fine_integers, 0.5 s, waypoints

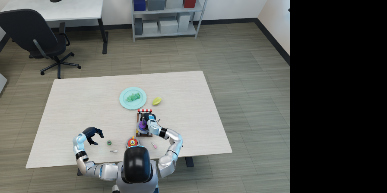R 338 -41 129, -17 73 -66, 98 19 -5, 61, tips -57 46 113, -56 118 120, -62 49 36. L 240 263 143, -35 -47 -81, 82 -57 -3, 42, tips 4 55 125, 4 107 131, 42 42 54. Camera -154 -32 1215, 56 -3 -83, -7 -100 -1
33806,-4126,12862,-15338,-18170,-6473,6067,-5744,4610,11253,-5614,11785,12008,-6198,4883,3590,24047,26324,14290,24407,12856,-8133,4228,376,5501,12476,400,10685,13143,4181,4182,5414

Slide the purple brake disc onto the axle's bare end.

33836,-4420,12669,-18201,-15938,-7752,4572,-5744,4607,11251,-5618,11809,12006,-6196,4883,3586,24035,26337,14287,24403,12858,-8125,4797,365,5554,12474,383,10622,13133,4181,4182,5408
